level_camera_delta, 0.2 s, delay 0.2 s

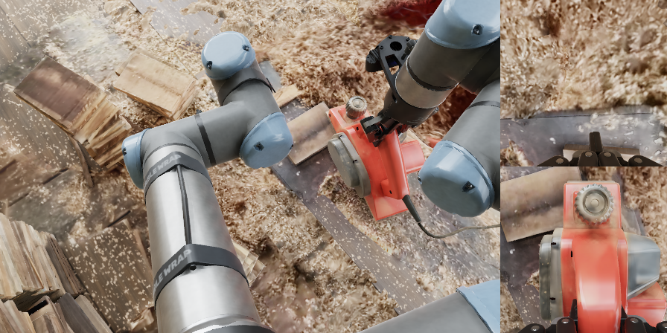R 251 652 317, 0 100 -1, 95 0 32, 33. L 34 748 334, 22 97 -4, -50 15 85, 0. Camera 811, 0 93 37, 100 0 0

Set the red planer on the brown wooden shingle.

R473495518501494500467 L500500500500500500500
